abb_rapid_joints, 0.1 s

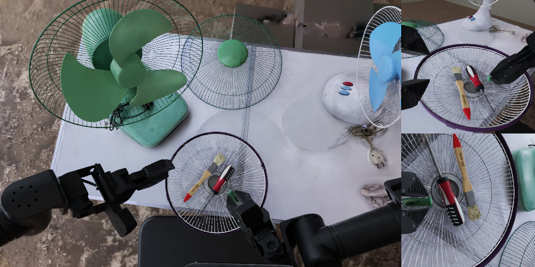R joints -62 -50 133 -138 -71 -6 -67, 217 -65 42, 51 32 -80, 54 -84 0, 17. L joints -21 93 -58 -138 -25 -5 -13, 287 130 156, 37 -70 -62, -44 46 -78, 39. Camera 198 37 993, 22 0 -98, 1 -100 0
T_ROB_R: MoveAbsJ [-61.8,-49.7,133.5,-137.5,-70.9,-5.7,-66.9], vmax, fine, tool0;
T_ROB_R: g_MoveTo 17.4;
T_ROB_L: MoveAbsJ [-21.4,93.3,-58.1,-138.3,-24.5,-5.2,-12.5], vmax, fine, tool0;
T_ROB_L: g_MoveTo 39.0;

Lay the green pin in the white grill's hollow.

T_ROB_R: MoveAbsJ [-61.4,-49.4,133.3,-136.6,-70.3,-6.3,-66.3], vmax, fine, tool0;
T_ROB_R: g_MoveTo 0.0;
T_ROB_L: g_MoveTo 40.4;
